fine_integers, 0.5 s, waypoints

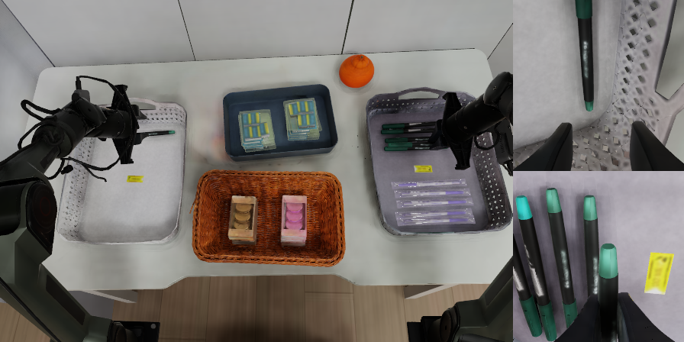R 393 -364 65, 10 18 -98, -100 2 -10, 9. L 455 295 97, 44 -18 -88, 89 1 45, 32. Camera -2 1 864, 40 4 -92, -3 -100 -6
39294,-36401,6505,-20696,20913,847,884,45496,29471,9670,19182,18574,2681,3223

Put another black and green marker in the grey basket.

38815,-37010,3814,-21338,21252,1725,144,46240,33447,8172,19612,19467,1769,3270
